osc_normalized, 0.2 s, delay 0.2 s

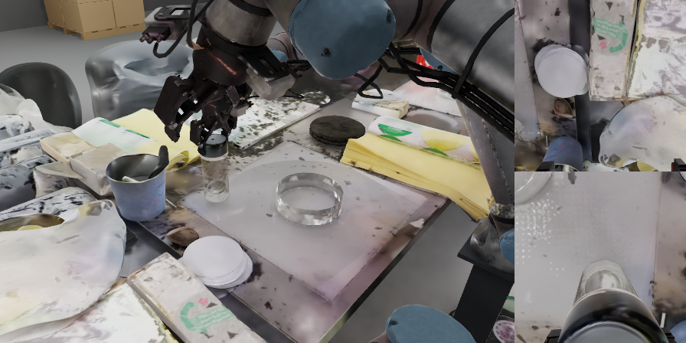R 674 55 170, 17 0 -99, -1 100 0, 76. L 367 346 426, 49 2 -87, -1 100 2, 88. Camera -55 676 669, 58 -63 -52, -73 -68 1

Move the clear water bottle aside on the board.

[-0.001, -0.001, -0.003, 0.000, 0.000, 0.000, 0.17, 0.000, 0.000, 0.000, 0.000, 0.000, 0.000, -1.00]
